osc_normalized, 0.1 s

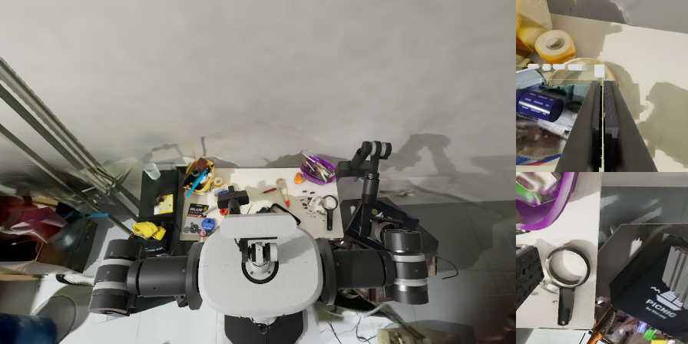R 494 -434 143, 6 0 -100, 1 -100 0, 80. L 487 135 73, 75 13 -65, 17 -99 0, 2. Camera -149 -2 1327, 51 0 -86, -3 -100 -2

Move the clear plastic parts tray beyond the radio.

[0.000, 0.000, 0.000, 0.000, 0.000, 0.000, -1.00, 0.078, -0.142, -0.008, -0.008, -0.004, -0.071, 1.00]
